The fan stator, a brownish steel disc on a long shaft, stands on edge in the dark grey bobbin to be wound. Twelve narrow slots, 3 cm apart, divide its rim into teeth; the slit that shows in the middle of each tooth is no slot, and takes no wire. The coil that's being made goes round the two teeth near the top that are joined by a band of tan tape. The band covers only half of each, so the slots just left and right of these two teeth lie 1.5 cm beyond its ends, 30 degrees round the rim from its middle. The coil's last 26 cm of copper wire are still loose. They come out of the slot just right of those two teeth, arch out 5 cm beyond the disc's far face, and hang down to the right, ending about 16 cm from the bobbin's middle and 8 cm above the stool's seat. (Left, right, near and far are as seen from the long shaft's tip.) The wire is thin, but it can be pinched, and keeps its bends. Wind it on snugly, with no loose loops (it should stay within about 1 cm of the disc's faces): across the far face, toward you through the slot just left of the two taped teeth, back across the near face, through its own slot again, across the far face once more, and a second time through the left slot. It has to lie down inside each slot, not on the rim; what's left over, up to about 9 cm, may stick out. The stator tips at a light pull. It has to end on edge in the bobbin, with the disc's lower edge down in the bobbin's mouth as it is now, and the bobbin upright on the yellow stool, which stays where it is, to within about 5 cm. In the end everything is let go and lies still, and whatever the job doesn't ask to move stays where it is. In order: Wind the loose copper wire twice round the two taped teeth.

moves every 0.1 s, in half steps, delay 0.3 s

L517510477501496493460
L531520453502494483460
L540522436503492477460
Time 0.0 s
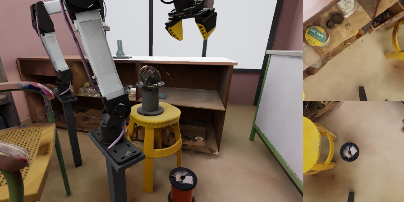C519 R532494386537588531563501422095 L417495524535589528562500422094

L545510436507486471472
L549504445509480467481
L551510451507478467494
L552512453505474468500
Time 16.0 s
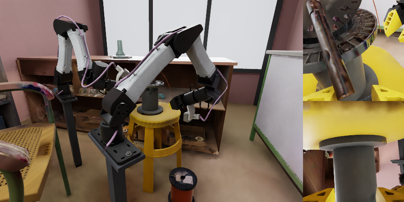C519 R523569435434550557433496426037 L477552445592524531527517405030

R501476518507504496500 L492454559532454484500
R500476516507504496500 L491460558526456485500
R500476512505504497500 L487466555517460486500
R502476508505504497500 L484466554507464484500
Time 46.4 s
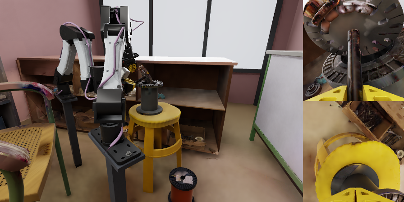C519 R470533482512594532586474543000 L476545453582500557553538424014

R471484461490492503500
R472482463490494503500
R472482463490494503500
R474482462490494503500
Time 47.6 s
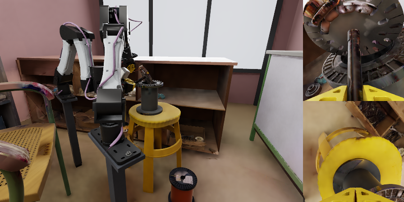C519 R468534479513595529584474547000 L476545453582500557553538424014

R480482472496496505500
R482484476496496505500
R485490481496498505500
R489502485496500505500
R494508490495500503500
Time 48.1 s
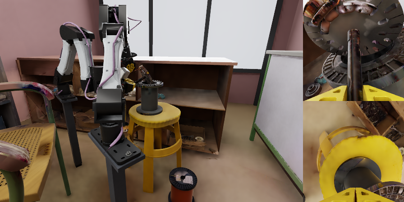C519 R467532478513595528584474548000 L476545453582500557553538424014

R494506494
R494502497
R495502498
R496508489492498502500
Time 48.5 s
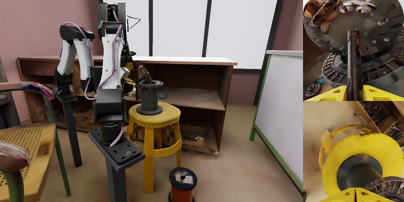C519 R467531476512595527584475549000 L476545453582500557553538424014

R496514480486496503500
R498520471482496501500
R503524469479494500500
R507528464478492501500
R510530460475490500500
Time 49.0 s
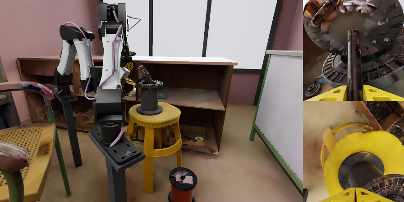C519 R466532474512596525584477550000 L476545453582500557553538424014

R512532456474490503500
R515532453473490506500
R518532451474492507500
R519524453479494507500
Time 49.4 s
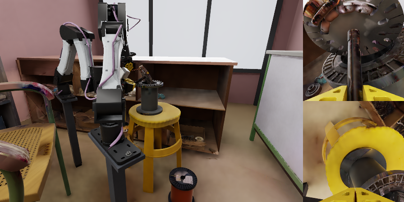C519 R466532472511597521582479554000 L476545453582500557553538424014

R518518454482494508500
R515516462484496504500
R518516462483496503500
R523516462482498501500
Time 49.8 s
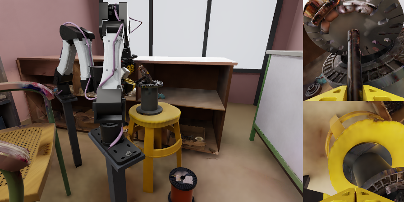C519 R468535469508598516580484558000 L476545453582500557553538424014

R527516458482498501500
R529514457482498501500
R526514460481498499500
R524514466483500498500
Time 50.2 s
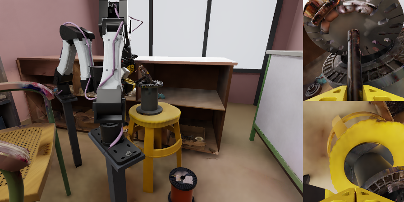C519 R468535467506599516578485560000 L476545453582500557553538424014

R524516466482502496500
R524516466482502496500
R524514466482504496500
R525514468482504496500
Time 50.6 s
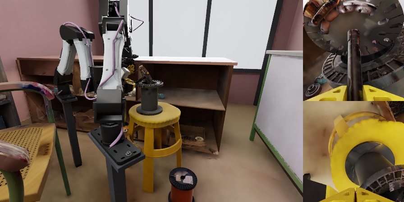C519 R468534466504599516577487562000 L476545453582500557553538424014

R524514469485504497500
R519514473486502496500
R513512482491502496500
R506506485494500497500
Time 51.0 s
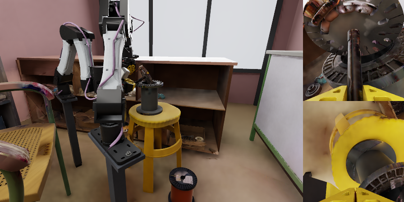C519 R469535465504599513578488562000 L476545453582500557553538424014

R503504489494500497500
R503504489494500497500
R504502491
R502502492
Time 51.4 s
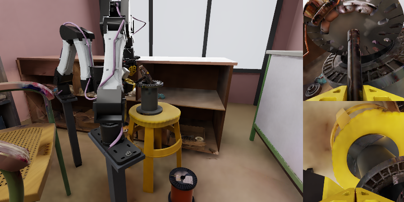C519 R471536464504599511578490562000 L476545453582500557553538424014

R503502494
R503502494
R502502495
R503500501499500498500
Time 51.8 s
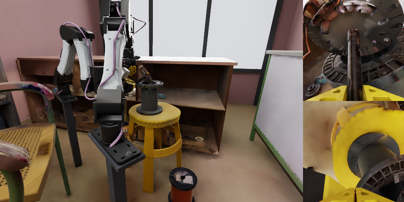C519 R471536463504599510578490562000 L476545453582500557553538424014

R503498505500500500500
R503498505
R503498505
R502500508
R502502508
R503502510
R503506510
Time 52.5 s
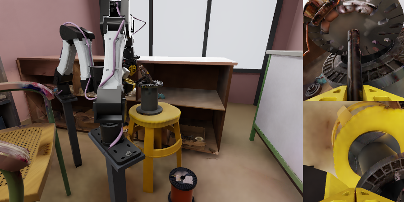C519 R471535462504599509578491562000 L476545453582500557553538424014

R505506509
R505506509
R504504507
R504502507
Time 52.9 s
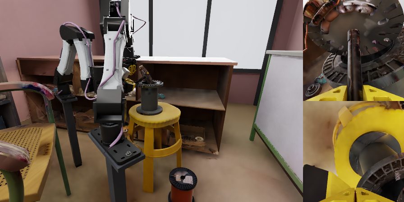C519 R470535462504600509578492562000 L476545453582500557553538424014

R503500505
R503500505
R503500505
R503500505
R503500505
R502500503
R502500503
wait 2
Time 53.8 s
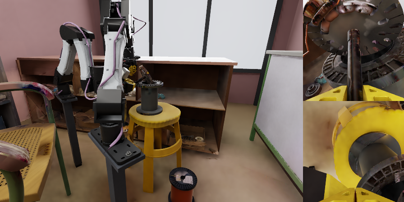C519 R471536463504600509578492562000 L476545453582500557553538424014

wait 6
R502498499502500499514
R502500499502500499512
R502498499500500500509
R501492502
R501490502
R501490502
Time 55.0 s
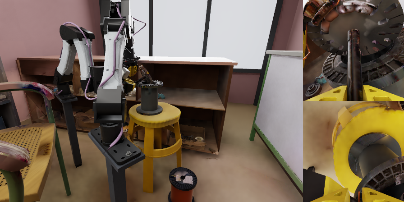C519 R471537463504600509578492562012 L476545453582500557553538424014

R491488512506492499500
R479484521508484498500
R472482527510478497500
R465484531510474497500
R474470524512484498500 L500500500500500500506
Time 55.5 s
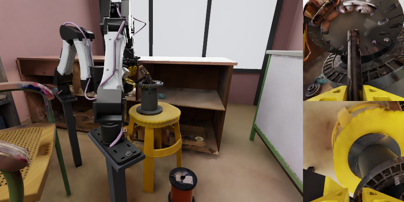C519 R470536464504599510577491563012 L476545453582500557553538424014

R485454515516496500500
R502432503522508502538 L500500500500500500509
R513410495526514502538
R512414493524512503521
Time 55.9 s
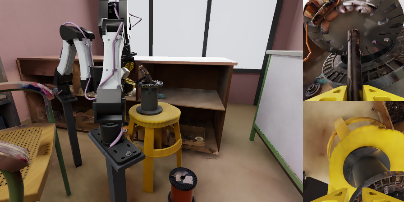C519 R466531468503598517571486569012 L476545453582500557553538424014

R524410482524516503500 L500500500500500500514
R533420477521518504500
R540430473516520505500 L498502501500500500495
R532448480512516505500 L497502504501498502487
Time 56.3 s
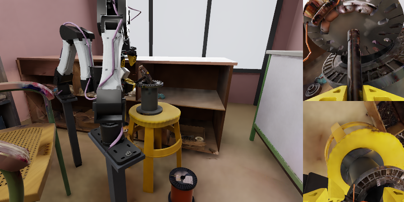C519 R466523468503597525572481567049 L476545452582500557553538424016

R523458480509512504500 L497504504501498502495
R518464479509510504500 L497504502
R518462479509512504500 L497504502
R521458479511512503500 L497504502
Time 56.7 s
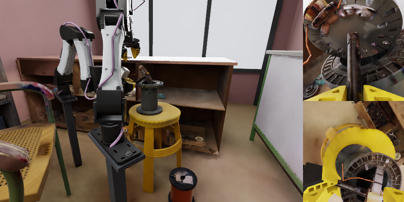C519 R471515465504595531576477561049 L476545452583500556553536423015

R516458484512510505500 L497504504
R515464485509510504500 L497504504
R514468483507510505500 L497504504
R512470484507510505500 L498504501
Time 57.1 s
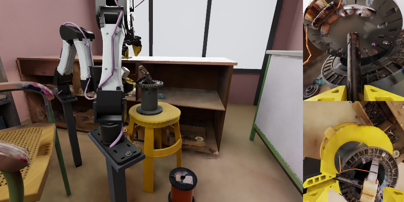C519 R473511463504594533578476558049 L476545452583500556553536423016

R510466485509508504500 L498504501
R507468487509506504500
R506472490509506504500
R504476491507506505500
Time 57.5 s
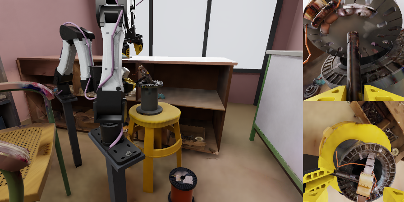C519 R475510462505594534579476556049 L476545452583500556552537423016

R502480492507506505500
R501480493506506503500
R501480493506504503500 L500500500500500500510
R502482495506504503500 L500500500500500500510
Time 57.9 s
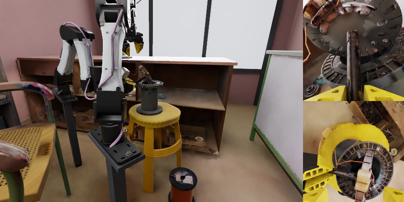C519 R475508462505594535580475555049 L476545452583500556552537423016

R501490497505502504500 L500500500500500500505
hold
R498504505
R498504505
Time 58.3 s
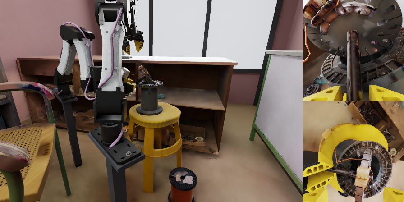C519 R475506460505593537581475553049 L476545452583500556552537423025

R498504505 L500500500500500500511
R500504504 L500500500500500500511
R501504502 L500500500500500500506
R501504502
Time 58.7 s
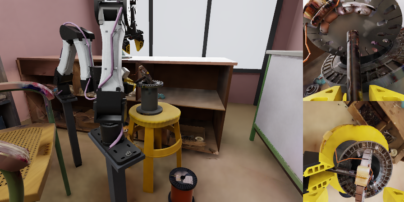C519 R475505460504592538582475552049 L476545452583500556552537423027

R501504502
hold
hold
R501504502
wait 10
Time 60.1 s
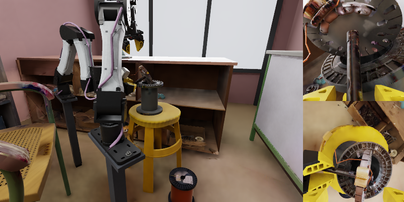C519 R475506461504592538582475552049 L476545452583500556552537423035

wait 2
L485498490499500503500
L469498478497500506500
L460494474495498507500
L461488471493498504500
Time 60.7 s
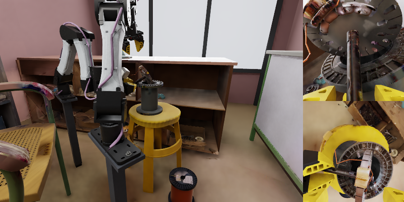C519 R475506461504593538582476552049 L476545452583500556552538423035

L466494480493496504500
L476502493496494505500
L477504497496494505500
L480502497497496502500
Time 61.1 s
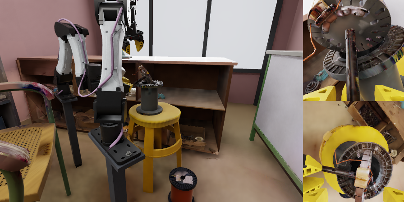C519 R476506461504592538582475552049 L472544448584504555549538422035

L478500494
L479498491496496500500
L479496491496496500500
L480492493496496500500
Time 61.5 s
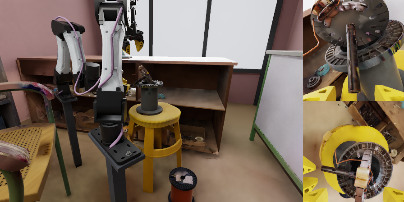C519 R475506461504593538582476552049 L468544447583507555549539422035

L486494496496496500500
L489498501
L492498502
L494496501
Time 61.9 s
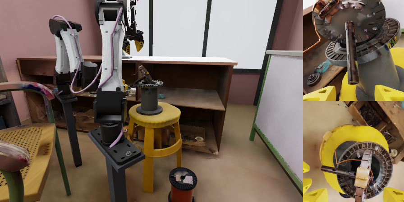C519 R475506461504593538582476552049 L466544445583509555548538421035

L496494500
L496492500498496497500
L497492499498496497500
L500492500
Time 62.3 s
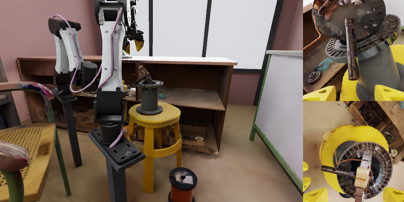C519 R475506461504593538582476552049 L465545445583510555548539421035

L502494499
L503496498
L503496498
L503496498
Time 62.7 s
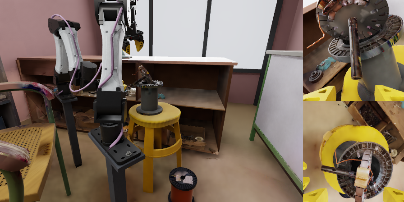C519 R475506461504593538582476552049 L464544445582509557549539422035

hold
hold
hold
hold
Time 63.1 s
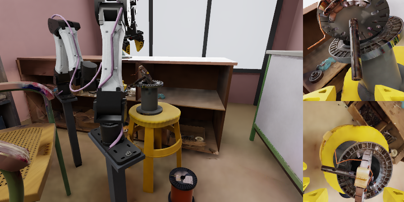C519 R475506461504593538582476552049 L465544445582509557550538422035

hold
hold
hold
hold
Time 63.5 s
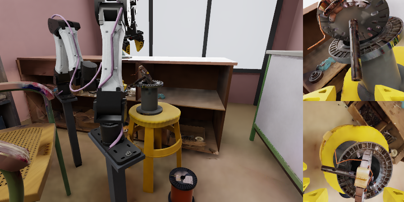C519 R475506461504593538582476552049 L465544445582509557550538422035

hold
hold
hold
hold
